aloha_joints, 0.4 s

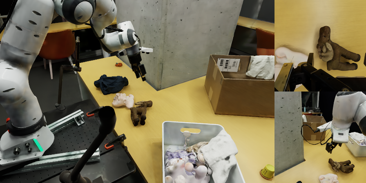R joints -5 34 28 -108 -48 131 -123, 620 169 220, 17 -28 -94, -8 -96 27, 89. Camera 116 -721 803, 39 74 -55, 88 -47 0
[-0.095, 0.587, 0.494, -1.879, -0.843, 2.293, -2.152, 1.00]

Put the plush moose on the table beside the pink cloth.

done
